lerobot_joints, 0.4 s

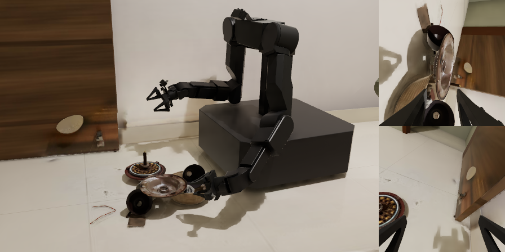R joints 4 12 4 -105 6 2 32, 444 -237 299, 93 -2 -36, 10 -95 31, 99. L joints 14 -23 15 36 90 -24 -62, 449 371 133, 72 -61 -33, 24 -22 95, 40. Camera 960 1679 902, -33 -88 -34, -94 35 0
{"right_j1.pos": 3.6, "right_j2.pos": 12.2, "right_j3.pos": 4.5, "right_j4.pos": -105.1, "right_j5.pos": 6.0, "right_j6.pos": 2.5, "right_j7.pos": 32.1, "right_grip.pos": 99, "left_j1.pos": 14.1, "left_j2.pos": -22.5, "left_j3.pos": 14.7, "left_j4.pos": 36.4, "left_j5.pos": 90.5, "left_j6.pos": -24.4, "left_j7.pos": -61.9, "left_grip.pos": 40}

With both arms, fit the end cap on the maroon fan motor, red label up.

{"right_j1.pos": 3.6, "right_j2.pos": 12.2, "right_j3.pos": 4.5, "right_j4.pos": -105.1, "right_j5.pos": 6.0, "right_j6.pos": 2.5, "right_j7.pos": 32.1, "right_grip.pos": 99, "left_j1.pos": 14.8, "left_j2.pos": -21.6, "left_j3.pos": 14.1, "left_j4.pos": 35.3, "left_j5.pos": 89.7, "left_j6.pos": -24.6, "left_j7.pos": -61.3, "left_grip.pos": 40}
